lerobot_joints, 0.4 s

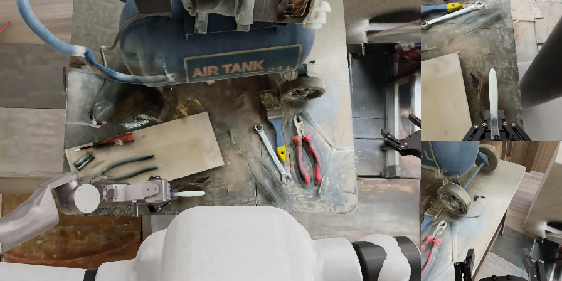R joints -40 16 62 -117 9 23 72, 263 -448 160, 77 31 -56, 37 -93 0, 70. L joints -75 80 130 -129 -26 4 -21, 164 105 53, -4 -71 -70, -100 5 0, 10. Camera 104 15 1100, 18 -2 -98, -10 -99 0
{"right_j1.pos": -40.0, "right_j2.pos": 15.8, "right_j3.pos": 62.1, "right_j4.pos": -117.5, "right_j5.pos": 9.5, "right_j6.pos": 23.5, "right_j7.pos": 72.5, "right_grip.pos": 100, "left_j1.pos": -74.5, "left_j2.pos": 79.6, "left_j3.pos": 129.6, "left_j4.pos": -129.1, "left_j5.pos": -26.3, "left_j6.pos": 3.9, "left_j7.pos": -21.1, "left_grip.pos": 14}

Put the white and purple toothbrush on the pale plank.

{"right_j1.pos": -40.0, "right_j2.pos": 15.8, "right_j3.pos": 62.1, "right_j4.pos": -117.5, "right_j5.pos": 9.5, "right_j6.pos": 23.5, "right_j7.pos": 72.5, "right_grip.pos": 100, "left_j1.pos": -75.8, "left_j2.pos": 93.2, "left_j3.pos": 129.9, "left_j4.pos": -125.6, "left_j5.pos": -24.3, "left_j6.pos": -3.8, "left_j7.pos": -27.6, "left_grip.pos": 0}
